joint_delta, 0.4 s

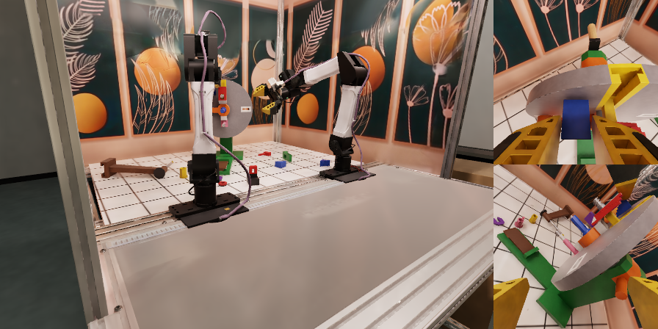R joints 5 82 66 -23 -64 -78, 343 -135 279, 29 92 -28, 76 -4 64, 92. L joints -27 101 111 -45 7 3, 429 58 350, 67 -48 -56, -57 -82 2, 26. Camera -667 608 328, 80 -54 -26, -55 -83 0

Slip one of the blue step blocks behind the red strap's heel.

R500503500501503499501 L498487494520490496489
